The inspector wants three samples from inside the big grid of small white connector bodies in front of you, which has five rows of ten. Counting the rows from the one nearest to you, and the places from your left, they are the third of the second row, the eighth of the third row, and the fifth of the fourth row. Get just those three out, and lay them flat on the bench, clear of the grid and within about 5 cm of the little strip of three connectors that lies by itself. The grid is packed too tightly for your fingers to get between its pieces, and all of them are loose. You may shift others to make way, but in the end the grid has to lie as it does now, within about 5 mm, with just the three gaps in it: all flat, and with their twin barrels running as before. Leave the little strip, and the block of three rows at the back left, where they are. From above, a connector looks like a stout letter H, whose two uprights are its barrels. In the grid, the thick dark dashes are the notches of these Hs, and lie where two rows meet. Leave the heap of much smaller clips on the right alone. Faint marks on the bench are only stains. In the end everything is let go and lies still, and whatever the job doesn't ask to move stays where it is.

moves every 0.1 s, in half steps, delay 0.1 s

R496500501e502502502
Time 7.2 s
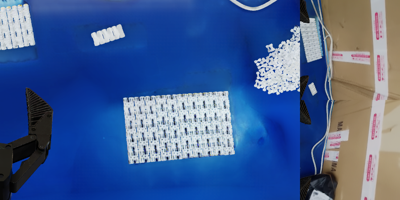C576 R600662296476556579595498530095e631592167 L488664280501558582600500498095e493594147

R481500508501502506500e503508508
R460498515502504512500e506518517
R441500519502506516500e511526526
R423500520502508518500e514532534
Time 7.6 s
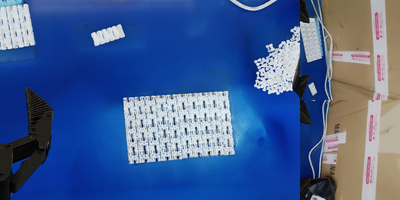C576 R593662299475554580596505526095e633595170 L488664280501558582600500498095e493594147

R409504516499508520500e515538540
R400510507495506522500e516540546
R398518495489506521500e519540553
R398524481484504518500e521540559
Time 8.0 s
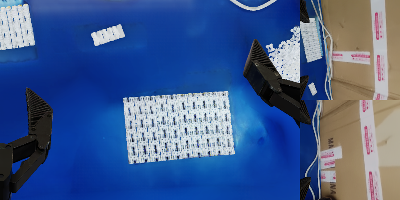C576 R577665300474554580596518519095e635602177 L488664280501558582600500498095e493594147

R402534463480502514500e522538561
R414544448477502505500e522534563
R426554430474498499500e522530565
R444558420472496494500e524524566
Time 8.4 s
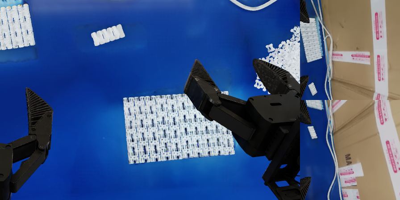C576 R560673290473565571596528511095e639608189 L488664280501558582600500498095e493594147

R469564411474496486500e524520564
R492564410474494481500e522516561
R510562410475492477500e521512557
R526554421479492475500e518508551
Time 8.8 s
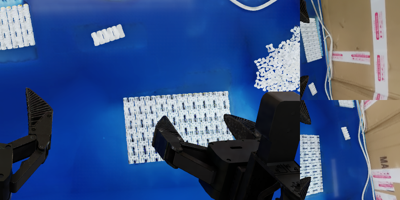C576 R556687271481581555598519507095e643612200 L488664280501558582600500498095e493594147

R533546432483494476500e517504543
R538538444485494478500e513502536
R531526460490496485500e511500526
R521514481495498489500e508500515
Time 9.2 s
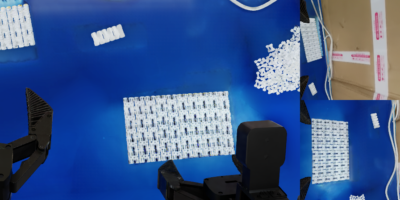C576 R562696257493590544600504509095e646613208 L488664280501558582600500498095e493594147

R509506491e503500508
hold
hold
hold
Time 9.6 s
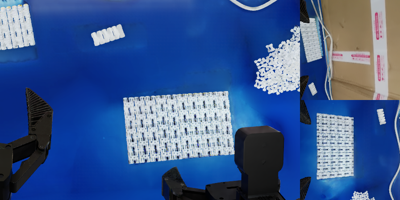C576 R564697255495591542600501509095e646614210 L488664280501558582600500498095e493594147

hold
R494510499e494504499
R475534493e470516496
R449556485e445528491
R432564479e429532489
R432556479e431528491
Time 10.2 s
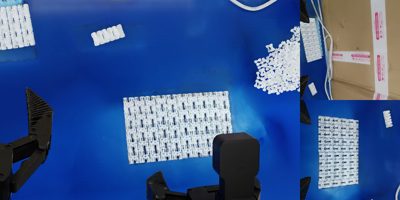C576 R559705253496591542600500509095e640617209 L488664280501558582600500498095e493594147

R449534485e450518496
R474512495e478508499
R490502501
hold
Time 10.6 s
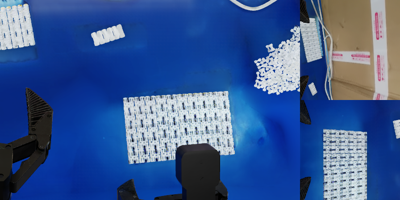C576 R551712250496591542600500509095e631620208 L488664280501558582600500498095e493594147

hold
hold
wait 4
R500500500500498502460
R500500500500498500460
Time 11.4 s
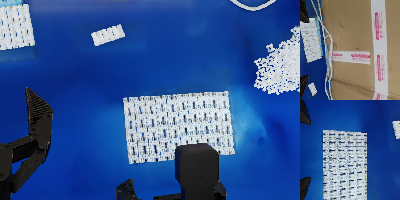C576 R550712250495591542600501510093e631620208 L488664280501558582600500498095e493594147

R504500501500500500460
R500500498500500500460
R500500498500500500464
R502500498500500500474
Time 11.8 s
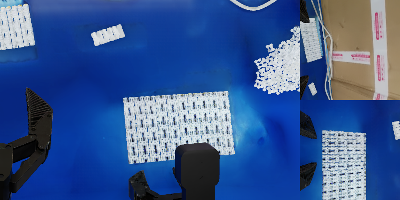C576 R550712251495591542600501510043e631620208 L488664280501558582600500498095e493594147

R500500498500500500486
R500500500500500500495
hold
hold
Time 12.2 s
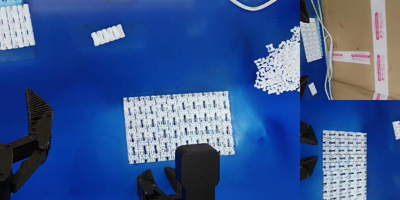C576 R550712250495591542600501510023e631620208 L488664280501558582600500498095e493594147

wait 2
R499500504
R499500508
R500500512
R498500514
R498500514
R498500512
